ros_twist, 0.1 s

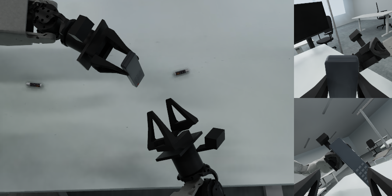R 565 -25 188, 5 89 46, 81 23 -53, 67. L 556 88 226, 42 -91 0, -88 -41 -24, 38. Camera 404 -213 805, 22 34 -91, 83 -55 0

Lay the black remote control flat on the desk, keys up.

right_twist: {linear: {x: 0.002, y: 0.098, z: 0.012}, angular: {x: -0.16, y: 0.12, z: 0.31}}
right_gripper: {position: 0.068}
left_twist: {linear: {x: -0.024, y: 0.042, z: -0.017}, angular: {x: 0.43, y: -0.50, z: 0.21}}
left_gripper: {position: 0.000}
